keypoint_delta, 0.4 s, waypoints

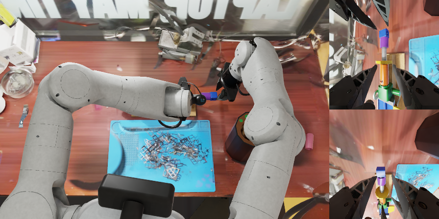R 200 1011 529, -28 96 -1, 1 0 -100, 44. L 86 1005 513, 23 83 51, 1 52 -85, 45. Camera 1121, 0 91 42, 100 0 0

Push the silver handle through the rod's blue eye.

R501495501501500504501501495 L498498497500498503500503495
